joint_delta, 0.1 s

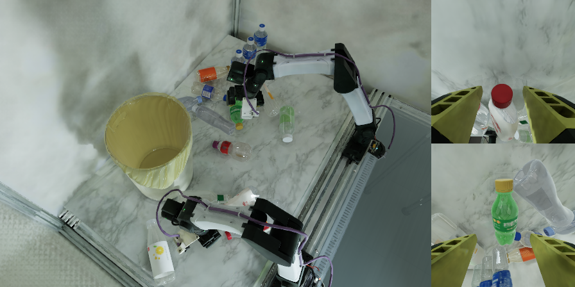R joints 25 126 110 -61 7 -107, 455 -144 96, 25 -2 -97, 76 62 18, 82. L joints 11 106 67 -55 8 -62, 304 330 32, -5 -15 -99, 95 -31 0, 61. Camera 128 518 1029, 29 -42 -86, -83 -56 -1

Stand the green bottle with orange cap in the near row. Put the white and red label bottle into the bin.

R497456382673484498499 L500505495505503501499
